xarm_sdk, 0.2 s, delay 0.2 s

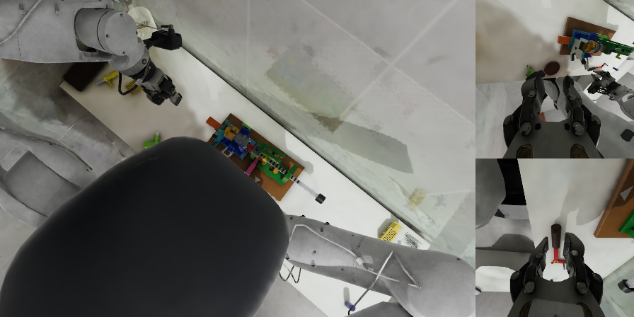R 179 -83 49, 1 7 -100, 100 8 1, 29. L 276 284 190, 7 -37 -93, 24 -89 38, 33. Camera 156 -38 994, 14 12 -98, 65 -76 0
right.set_servo_cartesian([179.1, -83.2, 49.2, 179.1, -4.1, 94.7])
right.set_gripper_position(206)
left.set_servo_cartesian([275.8, 284.3, 190.4, 157.8, 1.6, 14.6])
left.set_gripper_position(232)

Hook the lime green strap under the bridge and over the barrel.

right.set_servo_cartesian([179.2, -83.0, 49.2, 179.1, -4.1, 94.7])
right.set_gripper_position(210)
left.set_servo_cartesian([254.7, 315.4, 170.9, 153.3, 11.1, 46.3])
left.set_gripper_position(186)
